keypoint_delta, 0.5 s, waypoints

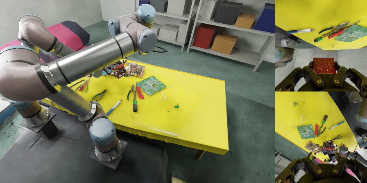R -31 439 769, -23 87 45, -89 0 -45, 87. L -117 619 827, 72 29 -63, 66 1 75, 83. Camera 823, 0 69 72, 100 0 0

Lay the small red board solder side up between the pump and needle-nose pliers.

R500499500505500501497500497 L525532475441565472517514530
